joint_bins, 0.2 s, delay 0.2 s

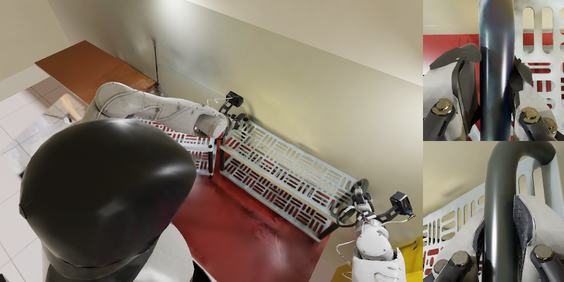R joints -154 33 136 -69 63 -14 8, 671 -382 343, 89 34 -31, 2 -70 -71, 16. L joints 149 65 -141 -83 -51 41 -5, 652 164 339, 77 4 -63, 4 -100 -1, 16. Camera 61 -206 1111, 45 39 -80, 65 -76 0

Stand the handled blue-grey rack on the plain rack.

131 127 129 127 128 130 131 0 125 128 127 127 128 129 125 0
